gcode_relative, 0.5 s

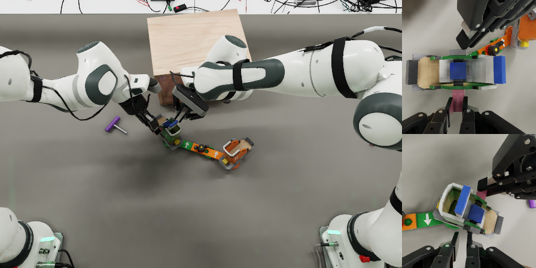R 407 44 102, -24 48 -84, 56 78 28, 16. L 357 127 106, -33 -42 -85, -61 -59 53, 17. Camera -60 -3 1028, 40 -3 -92, -3 -100 2

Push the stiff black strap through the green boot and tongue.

T1 G91 G1 X-6.9 Y-62.4 Z-0.5 A-6.3 B4.9 C-13.2 S35.6
T2 G91 G1 X-3.7 Y17.7 Z13.1 A-0.2 B-0.3 C-0.3 S29.9
